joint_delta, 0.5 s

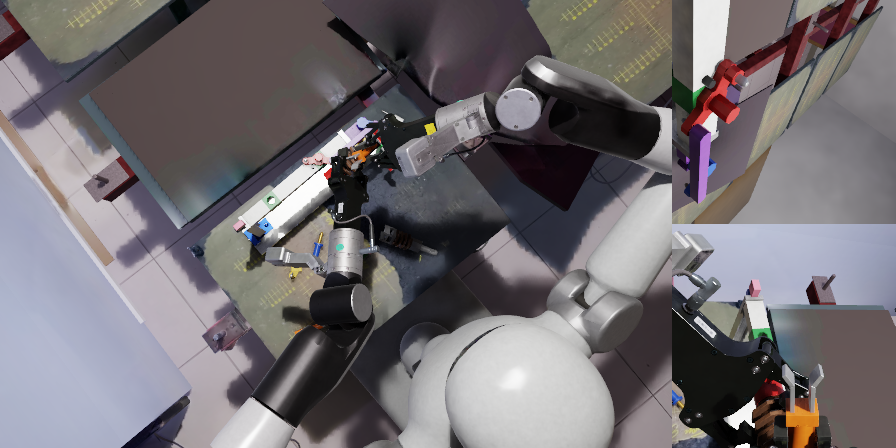R joints 139 60 -109 -100 73 34 47, 442 -92 410, 39 72 -57, 91 -22 35, 15. L joints -133 34 117 -121 101 -22 -21, 456 -70 341, 69 -64 -32, 59 25 77, 38. Camera 329 67 1302, 6 -5 -100, -63 -77 0

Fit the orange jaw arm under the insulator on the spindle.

R504481505510512522499485 L497505499507503498497462
